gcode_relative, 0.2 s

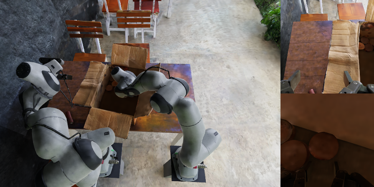R 490 105 23, 3 -33 -94, -99 -14 2, 47. L 379 526 389, 49 -1 -87, -2 -100 0, 87. Camera -188 20 1242, 49 2 -87, 5 -100 0

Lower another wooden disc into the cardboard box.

T1 G91 G1 X2.1 Y2.2 Z43.5 A0.4 B0.0 C0.4 S68.1
T2 G91 G1 X0.0 Y0.0 Z0.0 A0.0 B0.0 C0.0 S87.1
